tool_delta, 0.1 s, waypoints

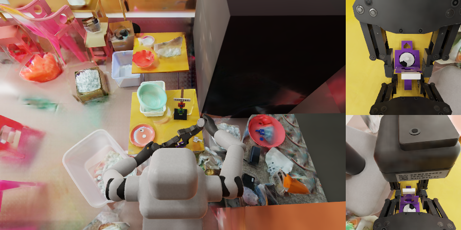R 50 1339 452, -63 72 -31, -43 2 90, 36. L 39 1398 444, 65 70 31, 43 0 -90, 36. Camera 1414, 0 89 46, 100 0 0

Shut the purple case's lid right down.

R507499508500500500501 L500500500500500500499
